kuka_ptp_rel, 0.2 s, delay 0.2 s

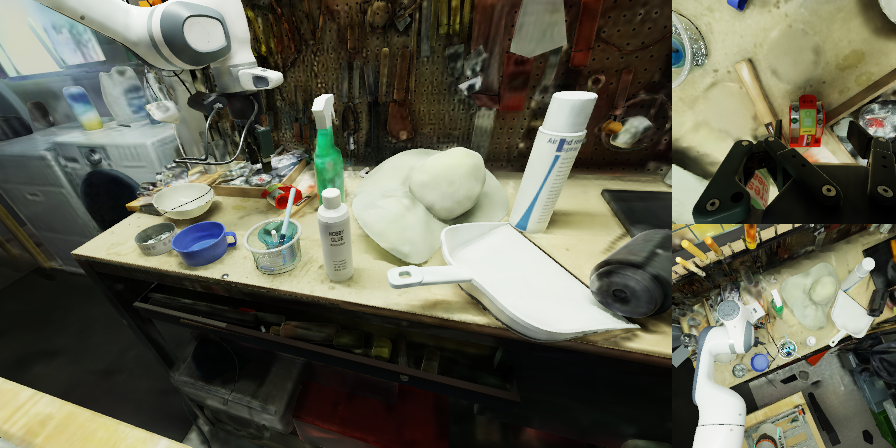R joints -6 22 -14 -99 5 122 15, 620 -204 121, 0 -1 -100, 61 79 0, 72. Camera 63 -571 365, 79 27 -55, 27 -96 -8

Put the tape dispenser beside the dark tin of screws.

PTP_REL {A1 0.03, A2 -0.10, A3 -0.03, A4 -0.01, A5 0.00, A6 -0.10, A7 -0.02}
GRIP(72.1)
